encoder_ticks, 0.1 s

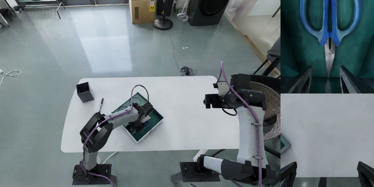R joints -12 75 92 -79 -6 -10, 277 -355 304, 47 1 -88, -1 -100 -1, 90. L joints -48 114 80 -58 -3 0, 243 52 47, 2 6 -100, -75 -66 -5, 40. Camera -86 31 935, 56 -1 -83, -2 -100 -1
1906,2900,3090,1147,1978,1931,90,1501,3345,2953,1392,2013,2049,40

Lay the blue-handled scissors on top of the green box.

1906,2900,3090,1147,1978,1931,90,1497,3364,2933,1443,2011,2049,40
